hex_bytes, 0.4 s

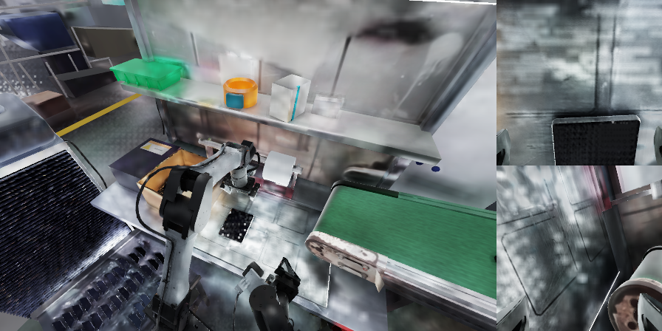R 91 614 201, 17 45 88, 46 -82 33, 73. L -23 641 499, 5 99 10, 93 -1 -37, 97. Camera 731, 1 69 72, 100 -1 0

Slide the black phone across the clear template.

9D35D97DA76791C60143386A848939801799828000
